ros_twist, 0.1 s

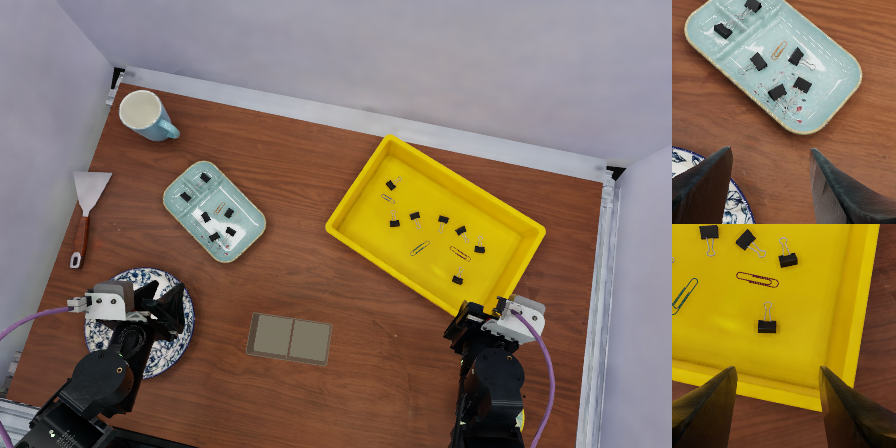R 404 -277 161, 85 -14 -50, -15 -99 1, 44. L 331 240 177, 93 11 -36, 17 -98 13, 42. Camera 347 -47 882, 20 5 -98, 21 -98 0

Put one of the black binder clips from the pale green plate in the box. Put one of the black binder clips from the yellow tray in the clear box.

right_twist: {linear: {x: 0.166, y: 0.149, z: -0.115}, angular: {x: -0.05, y: 0.32, z: 0.15}}
right_gripper: {position: 0.044}
left_twist: {linear: {x: 0.094, y: -0.016, z: -0.104}, angular: {x: -0.06, y: 0.54, z: 0.69}}
left_gripper: {position: 0.041}
